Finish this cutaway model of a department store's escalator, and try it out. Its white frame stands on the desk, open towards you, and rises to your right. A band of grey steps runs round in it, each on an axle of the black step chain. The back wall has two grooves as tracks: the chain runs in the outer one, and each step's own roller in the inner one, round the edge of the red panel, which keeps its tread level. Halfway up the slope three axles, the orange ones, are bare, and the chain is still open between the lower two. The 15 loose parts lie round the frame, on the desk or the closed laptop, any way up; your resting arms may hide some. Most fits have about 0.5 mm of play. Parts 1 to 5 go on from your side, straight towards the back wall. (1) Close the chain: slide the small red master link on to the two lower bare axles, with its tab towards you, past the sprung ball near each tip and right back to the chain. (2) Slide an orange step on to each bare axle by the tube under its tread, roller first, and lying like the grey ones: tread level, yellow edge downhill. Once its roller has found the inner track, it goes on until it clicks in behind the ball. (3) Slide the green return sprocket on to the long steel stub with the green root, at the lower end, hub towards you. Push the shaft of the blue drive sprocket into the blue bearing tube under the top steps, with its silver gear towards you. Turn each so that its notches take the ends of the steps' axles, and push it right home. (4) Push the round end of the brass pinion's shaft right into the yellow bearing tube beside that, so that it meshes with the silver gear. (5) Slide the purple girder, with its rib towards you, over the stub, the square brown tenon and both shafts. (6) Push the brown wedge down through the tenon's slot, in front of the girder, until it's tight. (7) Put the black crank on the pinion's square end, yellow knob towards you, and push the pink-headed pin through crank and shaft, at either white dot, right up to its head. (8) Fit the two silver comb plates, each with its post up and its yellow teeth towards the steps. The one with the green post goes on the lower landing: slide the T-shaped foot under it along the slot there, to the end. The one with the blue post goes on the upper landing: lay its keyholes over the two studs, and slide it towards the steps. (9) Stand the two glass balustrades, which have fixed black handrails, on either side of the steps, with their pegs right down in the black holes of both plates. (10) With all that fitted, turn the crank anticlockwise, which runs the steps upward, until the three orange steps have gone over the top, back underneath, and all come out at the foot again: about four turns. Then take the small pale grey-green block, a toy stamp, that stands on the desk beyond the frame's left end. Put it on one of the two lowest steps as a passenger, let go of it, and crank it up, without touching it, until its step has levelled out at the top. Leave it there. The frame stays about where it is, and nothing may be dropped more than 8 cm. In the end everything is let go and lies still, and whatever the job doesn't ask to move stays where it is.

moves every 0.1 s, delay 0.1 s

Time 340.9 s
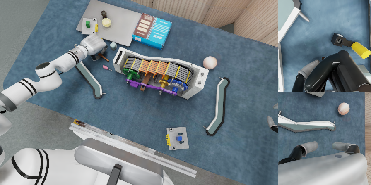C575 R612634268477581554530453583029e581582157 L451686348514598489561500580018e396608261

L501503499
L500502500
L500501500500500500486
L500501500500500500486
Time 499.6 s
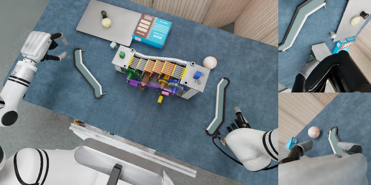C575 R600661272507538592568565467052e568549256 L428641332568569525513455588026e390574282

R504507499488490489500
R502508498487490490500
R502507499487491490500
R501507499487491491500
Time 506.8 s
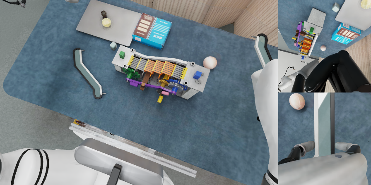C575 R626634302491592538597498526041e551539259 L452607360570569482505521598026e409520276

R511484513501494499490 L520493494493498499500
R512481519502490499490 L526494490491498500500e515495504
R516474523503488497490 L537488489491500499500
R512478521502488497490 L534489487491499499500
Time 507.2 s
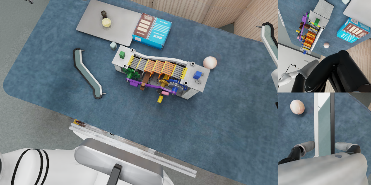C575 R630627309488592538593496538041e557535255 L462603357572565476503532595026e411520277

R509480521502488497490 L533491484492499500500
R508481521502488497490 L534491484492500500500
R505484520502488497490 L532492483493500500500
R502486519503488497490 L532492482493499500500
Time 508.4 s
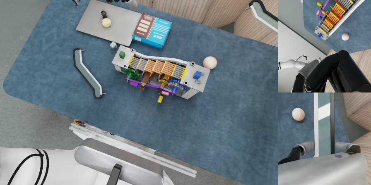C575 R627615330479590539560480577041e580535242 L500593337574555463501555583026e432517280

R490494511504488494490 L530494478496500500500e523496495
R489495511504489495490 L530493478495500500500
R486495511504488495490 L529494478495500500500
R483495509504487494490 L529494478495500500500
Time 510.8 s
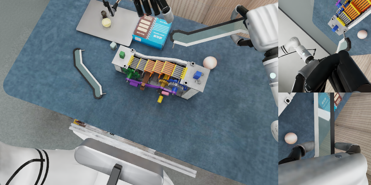C575 R567602327476579556470439573041e586543239 L519589324575551458501563577026e446517279

R477494494503496499490
R471492491505495498490
R463490489505493497490
R477493494503495499490
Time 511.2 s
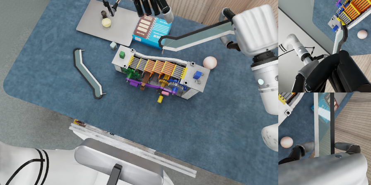C575 R556600323475577558463437568041e585542240 L519589324575551458501563577026e446517279

R479493494503495499490
R477493492504496498490
R473494491504495498490
R484495495503497499490
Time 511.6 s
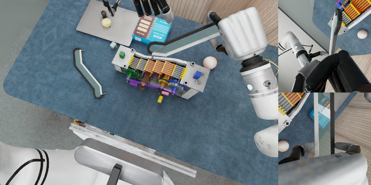C575 R548598320474575560458435563041e584542241 L519589324575551458501563577026e446517279

R487495496502497500490
R487495495502497500490
R486496495503497499490e502502499
R489496496502498499490
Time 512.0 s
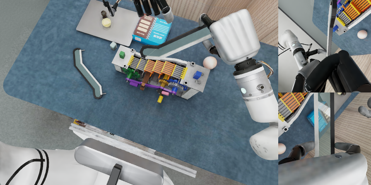C575 R543597318473574561455434560041e584543242 L519589324575551458501563577026e446517279

R493497497
R494497498501499500490
R493496498502498499490
R491496497502498500490
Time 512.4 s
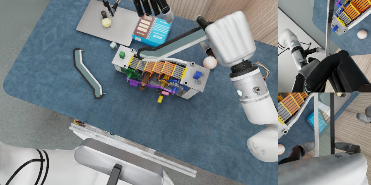C575 R541596317472574561454434559041e584543242 L519589324575551458501563577026e446517279

R491496497502498500490
R494497498
R497497500
R498497500
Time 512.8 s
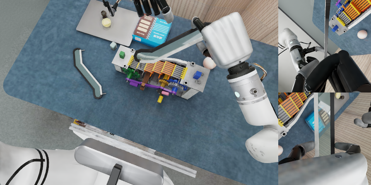C575 R539596316471573562453433557041e584544242 L519589324575551458501563577026e445517280

R498497500
R498498500
R499498500
R499498500
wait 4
Le494509511
Le489519521
Le489524524
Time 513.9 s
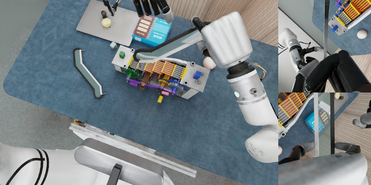C575 R539596316471573562453433557041e584544242 L519589323575551458501563577026e444520283

Le492528524
L495502505e493527522
L489505510498495501500
L488506512499494501500
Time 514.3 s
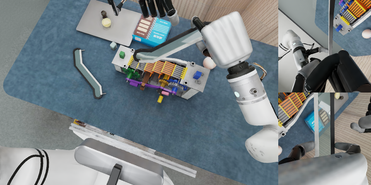C575 R539596316471573562453433557041e584544242 L521588321574551455504563577026e442526288

L492503509500496500500
L496501504
L499498503
L502496501
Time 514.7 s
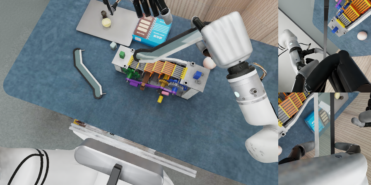C575 R539596316471573562453433557041e584544242 L519589323575551457501563577026e441528290

L502497501
hold
hold
hold
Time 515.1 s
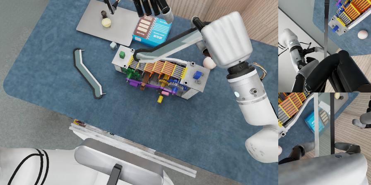C575 R539596316471573562453433557041e584544242 L519589324575551457501563577026e441529290

L509506495
L516512491
L514510490
L511508493
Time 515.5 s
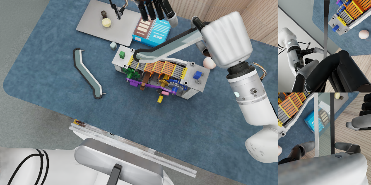C575 R539596316471573562453433557041e584544242 L523591322576550458501564577026e443530291

L511507494
L511508492
L506504496
L505503497
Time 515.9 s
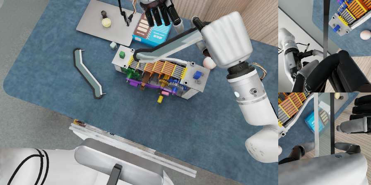C575 R539596316471573562453433557041e584544242 L527594319575550458501564577026e447531291

L506503497
L506504496
L505503497
L505504497
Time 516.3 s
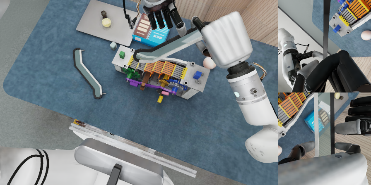C575 R539596316471573562453433557041e584544242 L529595319575550458501563577026e448532291

L506504496
L505503497
L502501498
hold
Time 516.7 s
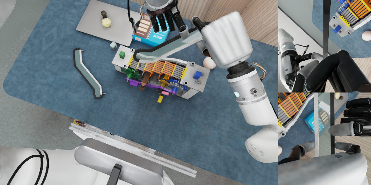C575 R539596316471573562453433557041e584544242 L531597317575550458501564577026e449532291

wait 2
L502500500500500500490
L502501499500500500490
L502501498500500500491
L502502498500500500495
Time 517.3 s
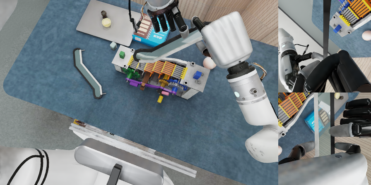C575 R539596316471573562453433557041e584544242 L531597317576550458501564577013e450532290

L501501499500500500490
L501501499500500500492
hold
hold
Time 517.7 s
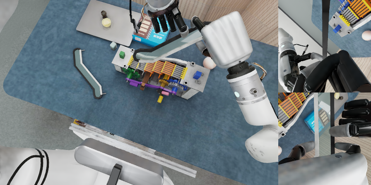C575 R539595316471573562453433557041e584544242 L531597317576550458500563577008e450532290

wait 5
R500500500500500500526
R500500500500500500526
R500500500500500500520
R500500500500500500505
hold
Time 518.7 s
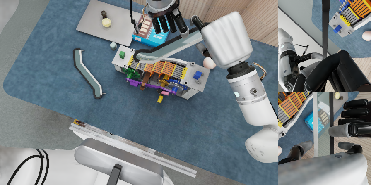C575 R539596316471573562453433557054e584543242 L532597317575550458501563577008e450532290

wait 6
R501497499
R502494497
R503491494
R503488492
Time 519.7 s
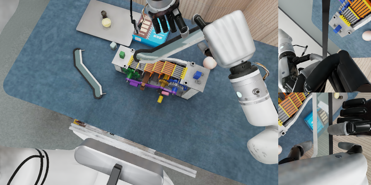C575 R539593315471573562453432557054e584541241 L532597317576550458501563577008e450532290

R505484491
R506482490
R506483490
R505484491
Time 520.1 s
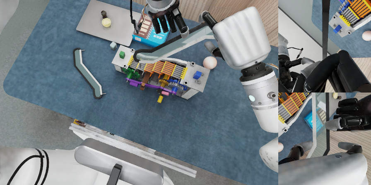C575 R542586311471572562453432556054e584535236 L532597317576550458501563577008e450532290

R503491495
R501498498
hold
hold
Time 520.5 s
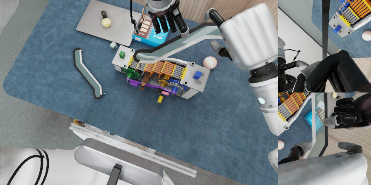C575 R543584310471572563453432556054e585532233 L531597317576550458501563577008e450532290

hold
R504499495499501500500
R509497491499502501500
R518505487498505503500
R524515484497507505500
R519515488497505504500
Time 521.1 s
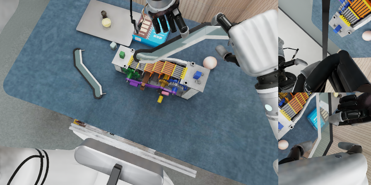C575 R549586305472573562459432561054e587533231 L531597317576550458501563577008e450532290

R518515488497505503500
R522517485497506504500
R525520484497507505500
R524520484497507505500
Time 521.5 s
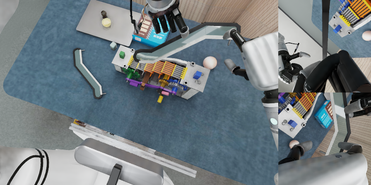C575 R558592300473574561467433567054e591538229 L531597317576550458501563577008e450532290

R525520484497507505500
R524519484497507504500
R524519484497507504500
R525520484496507505500
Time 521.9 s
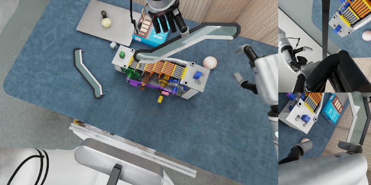C575 R568600294474575561479434572054e595544225 L531597317576550458501563577008e450532290

R525520484496507505500e510513482
R525520484497508504500e510514481 L500495500
R525520483497508505500 L500490500
R523519485497507505500 L501487499
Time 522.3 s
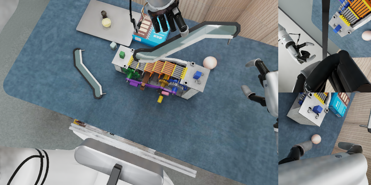C575 R578608288475577559491437577054e599550220 L531595318576550458500563577008e450532290

R525519485497507504500 L501484498
R526520483497507505500 L500480499
R525520483496507504500 L501479499
R525520484496507504500e504509483 L501488498
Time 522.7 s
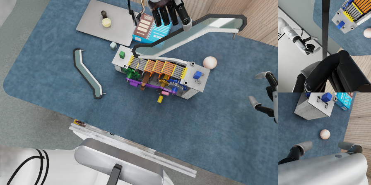C575 R588615282475578558503441581054e601554215 L531588318576550458500563577008e451530288

R526520484497508504500e504510482 L501497498
R525519484497508504500
R524519484497507505500
R524519484497507504500
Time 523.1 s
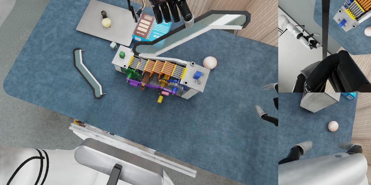C575 R598623276476579557515445582054e602558210 L531587317576550458501563577008e452529288

R522518485496506503500
R514512491498504503500
R512510492498504502500
R512510492498504502500
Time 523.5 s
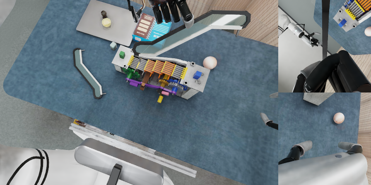C575 R605628272476580555523449583054e603561207 L531587317576550458501563577008e452529288

R512509493499503502500
R509508494499502501500
R507506495499502501500
R506505496
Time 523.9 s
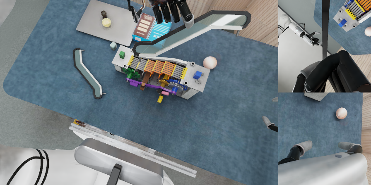C575 R608631270476580555526451583054e603562206 L531587317576550458501563577008e452529288

R506505496499502501500
R506505496
R506504497499502501500
R504504498
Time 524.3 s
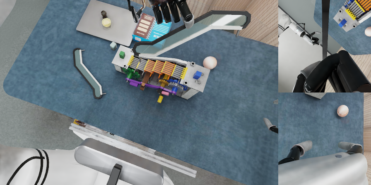C575 R611633268477581554529452583054e603563206 L531587317576550458501563577008e452529288

R502502499
hold
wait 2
L501500499500501500496e501500500
L503501495500504499496e500500500
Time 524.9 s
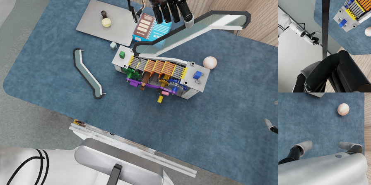C575 R611633268477581554529453583054e603563205 L531587317575550458501563577008e452529288

L507502491499507498496e499501501
L510503486498510497496e498502502
L512503482498512496496e497502502
L514504477498516495496e496502503
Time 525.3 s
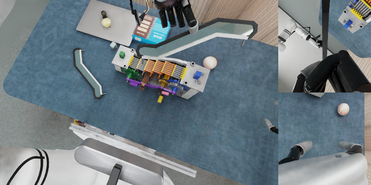C575 R611633268477581554529453583054e603563205 L536588311570547446515564575008e451530288

L516503473498518493496e495503504
L517502470498518491496e494503504
L517501467498519490496e493503504
L517497467498520488496e493503504
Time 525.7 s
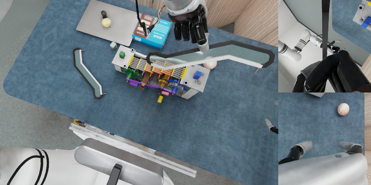C575 R611633268477581554529453583054e603563205 L543590298557538427542563566007e449531290

L516494467498520486496e492504505
L516491467498518484496e491504505
L515489470499516483496e491504505
L515486473500514482496e491504505
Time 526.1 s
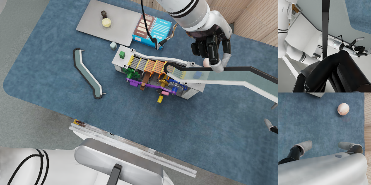C575 R611633268477581554529453583054e603563205 L550587284540528413571550549007e446533292

L514484478500511481496e490504505
L513482484500508480496e489504504
L513481492501504480496e489505504
L512481500502500481496e489505504
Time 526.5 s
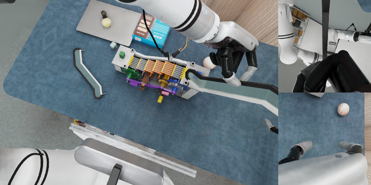C575 R611633268477581554529453583054e603563205 L556580276534521408589526538007e442535293

L510484508503497482496e489505504
L508487517504493484496e489505504
L506491525504489487496e489504503
L503497532507487489496e489504503
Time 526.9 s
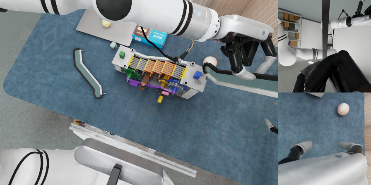C575 R611633268477581554529453583054e603563205 L559575282545518413589503546007e437537295

L498504538508485492496e489505503
L493510543505482496496e489506503
L488516545505481499496e489505503
L483522546506481503496e490505502
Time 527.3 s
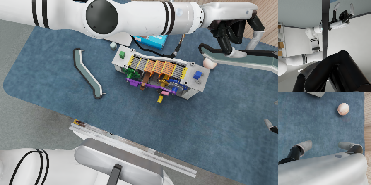C575 R611633268477581554529453583054e603563205 L556580297564526428576490564007e433539296

L477528546506482506496e490504502
L472531543505482508496e490504501
L467534539506483510496e491503501
L464534534505484511496e492503501
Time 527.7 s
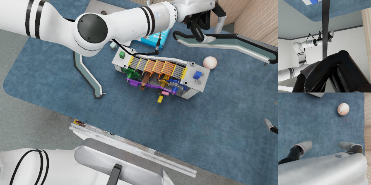C575 R611633268477581554529453583054e603563205 L545593314576540448559492580007e430540296

L462534530505486512496e492503500
L463531525503488512496e493502500
L465527520503490512496e493502500
L469523516502492511496e494501500
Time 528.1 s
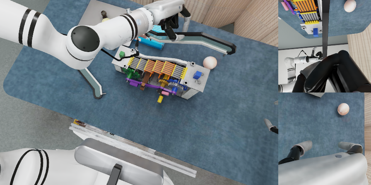C575 R611633268477581554529453583054e603563205 L529606324574557464546497589007e427541296

L474518511501494508496e496501500
L480512508501495506496e497501500
L488507505501497504496e498501500
L496502502e500500500
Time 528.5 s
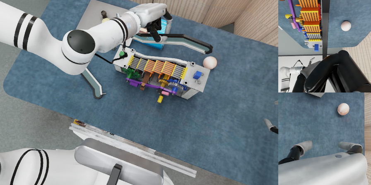C575 R611633268477581554529453583054e603563205 L521612327571563469540500592007e426542296

hold
hold
hold
hold
